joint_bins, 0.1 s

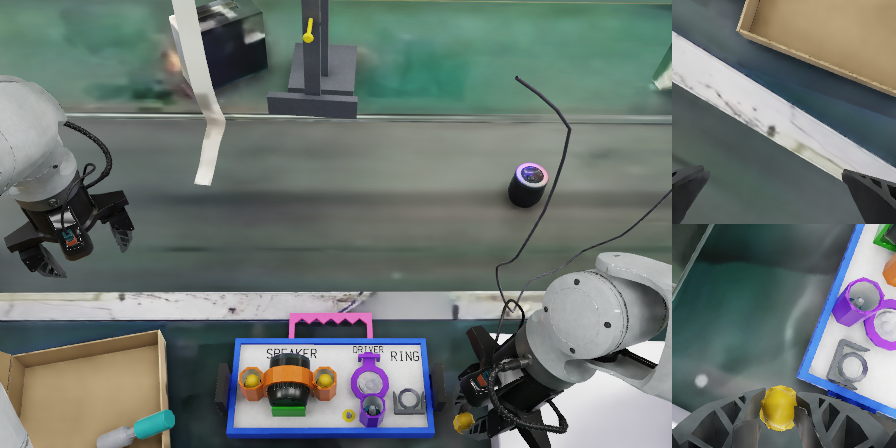R joints 72 -26 -79 -136 44 12 54, 233 -162 122, -12 37 -92, 93 36 3, 20. L joints 127 75 -80 -85 -21 -51 -22, 446 340 145, 0 0 -100, -50 86 0, 76. Camera 0 11 855, 58 -1 -81, 0 -100 1

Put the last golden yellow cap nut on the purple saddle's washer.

108 106 152 136 138 135 122 0 128 128 128 128 128 128 128 246
